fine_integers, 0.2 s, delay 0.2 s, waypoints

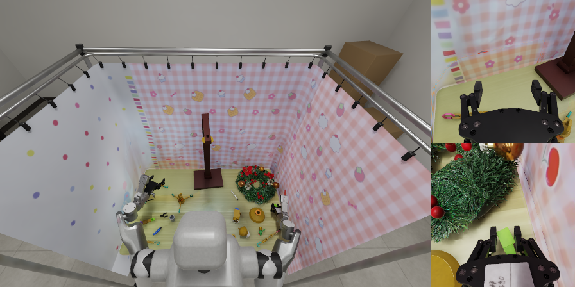R 382 -445 47, 80 -10 -59, -13 -99 -1, 25. L 465 328 236, 93 -25 -26, -27 -96 -3, 70. Camera -113 -31 1173, 69 0 -72, 0 -100 1
38174,-44458,4666,27513,-1789,13942,2487,46475,32816,23606,23603,-3529,18253,6980

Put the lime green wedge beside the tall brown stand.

38399,-39878,6222,28168,-787,14090,610,46475,32816,23606,23603,-3529,18253,6980
